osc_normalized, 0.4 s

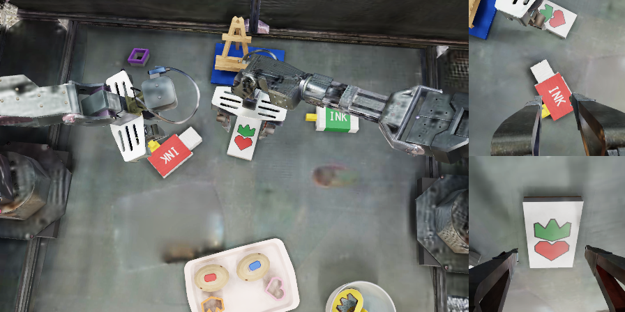R 167 3 41, -17 4 -98, -19 -98 0, 64. L 114 162 192, 17 -47 -86, -94 -34 0, 26. Camera -149 16 1015, 25 1 -97, 7 -100 1

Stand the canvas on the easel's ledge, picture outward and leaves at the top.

[-0.007, 0.002, -0.047, 0.001, 0.014, 0.019, -1.00, 0.000, 0.000, 0.000, 0.000, 0.000, 0.000, 0.19]
